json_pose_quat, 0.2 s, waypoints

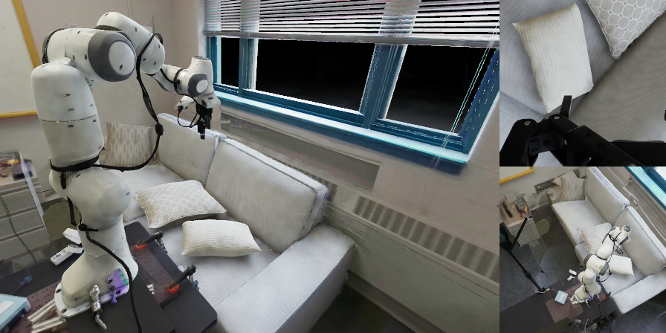R 541 248 681, 12 16 -98, 77 61 19, 87. Camera -98 -675 1058, 65 62 -44, 71 -70 5
{"arm": {"position": [0.541, 0.248, 0.681], "rotation": [0.019, 0.429, 0.897, 0.099], "gripper": 0.087}}

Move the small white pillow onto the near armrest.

{"arm": {"position": [0.621, 0.287, 0.593], "rotation": [0.007, 0.567, 0.817, 0.104]}}
